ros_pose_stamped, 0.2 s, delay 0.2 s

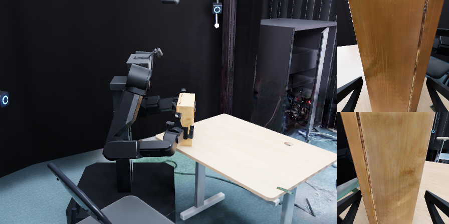R 342 -173 123, 37 93 -1, 93 -37 -2, 99. L 366 64 125, 14 -99 0, -99 -14 1, 99. Base. Camera 256 -1772 785, 0 94 -34, 100 0 0
right_pose: {position: {x: 0.3422, y: -0.1730, z: 0.1233}, orientation: {x: -0.592, y: -0.393, z: -0.580, w: 0.399}}
right_gripper: {position: 0.0989}
left_pose: {position: {x: 0.3658, y: 0.0642, z: 0.1250}, orientation: {x: 0.537, y: -0.460, z: 0.531, w: 0.467}}
left_gripper: {position: 0.0992}
base: {forward: 0.0000, left: 0.0000, turn_left: 0.000}

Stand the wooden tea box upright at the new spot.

right_pose: {position: {x: 0.3475, y: -0.1623, z: 0.1203}, orientation: {x: -0.595, y: -0.383, z: -0.581, w: 0.403}}
right_gripper: {position: 0.0997}
left_pose: {position: {x: 0.3671, y: 0.0556, z: 0.1223}, orientation: {x: 0.541, y: -0.455, z: 0.530, w: 0.468}}
left_gripper: {position: 0.1000}
